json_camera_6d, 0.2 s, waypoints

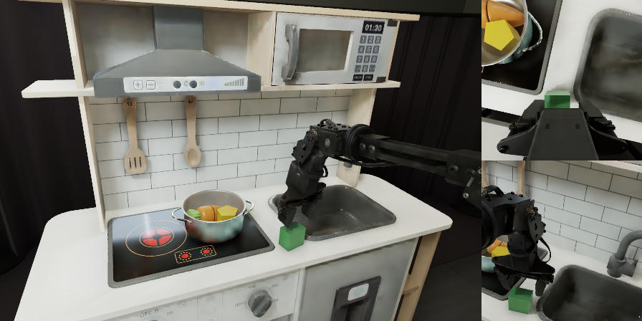R 100 95 545, -14 83 53, 82 -20 53, 44. Camera 351, 3 -92 -38
{"arm": {"position": [0.100, 0.095, 0.545], "rotation": [-0.555, -0.514, 0.654, 0.820, -0.204, 0.535], "gripper": 0.044}}

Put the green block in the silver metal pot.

{"arm": {"position": [0.096, 0.096, 0.544], "rotation": [-0.553, -0.517, 0.653, 0.820, -0.196, 0.538], "gripper": 0.050}}
